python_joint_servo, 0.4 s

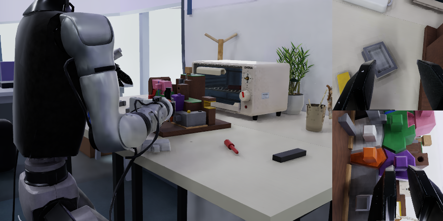R joints -16 -14 35 -4 -78 -2 -2, 313 45 76, 76 65 1, 0 -1 100, 14. L joints -5 53 36 -15 -84 69 22, 307 302 109, 81 0 -58, 15 -96 22, 47. Camera -232 -733 236, 55 81 -19, 83 -56 0
right.servo_j([-0.286, -0.239, 0.615, -0.066, -1.368, -0.035, -0.038])
right.gripper.move(0.014)
left.servo_j([-0.093, 0.918, 0.623, -0.268, -1.465, 1.204, 0.388])
left.gripper.move(0.047)

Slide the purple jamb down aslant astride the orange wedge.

right.servo_j([-0.285, -0.238, 0.618, -0.068, -1.368, -0.030, -0.041])
right.gripper.move(0.033)
